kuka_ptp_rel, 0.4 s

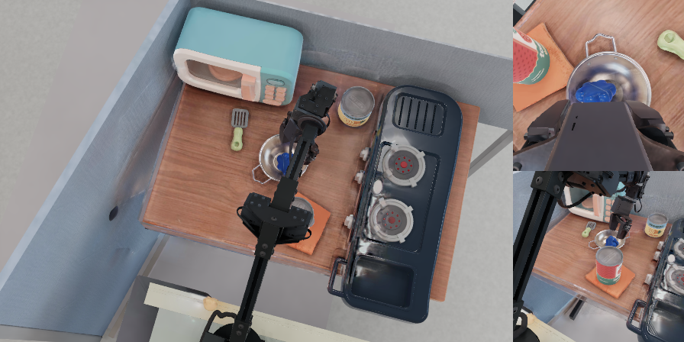R joints -3 47 -30 10 100 -138, 387 0 62, -42 17 -89, 68 71 -19, 55. Camera 7 -35 1281, 25 7 -96, 28 -96 0

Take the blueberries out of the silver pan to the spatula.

PTP_REL {A1 1.03, A2 1.68, A3 -0.05, A4 -2.33, A5 0.86, A6 -2.96}
GRIP(55.9)
